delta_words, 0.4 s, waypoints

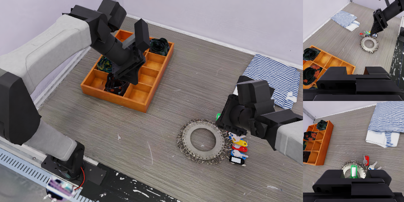R 220 626 350, -9 77 63, 93 30 -23, 18. L -45 547 458, 65 76 3, 8 -3 -100, 13. Camera 719, 1 82 57, 100 -1 0

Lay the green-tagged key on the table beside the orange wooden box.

R left 50 down 16 away 153 tipaway 5 ccw 22 tipright 12 close 18 L away 1 tipaway 0 open 1
